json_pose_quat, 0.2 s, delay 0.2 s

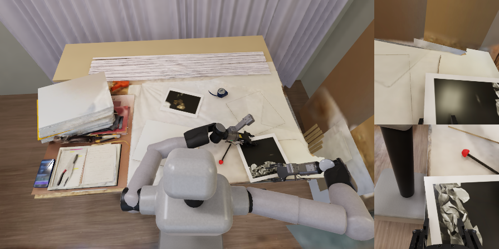R 181 -399 48, 6 77 -63, 99 5 16, 47. L 377 -350 46, 10 -86 -50, -96 -21 17, 48. Camera -149 19 1083, 52 1 -86, 1 -100 -1
{"right": {"position": [0.181, -0.399, 0.048], "rotation": [0.255, -0.597, -0.679, -0.343], "gripper": 0.047}, "left": {"position": [0.377, -0.350, 0.046], "rotation": [0.368, 0.699, -0.510, 0.340], "gripper": 0.048}}

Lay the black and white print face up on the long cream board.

{"right": {"position": [0.182, -0.403, 0.040], "rotation": [0.251, -0.600, -0.676, -0.347]}, "left": {"position": [0.367, -0.356, 0.039], "rotation": [0.374, 0.695, -0.513, 0.337], "gripper": 0.047}}
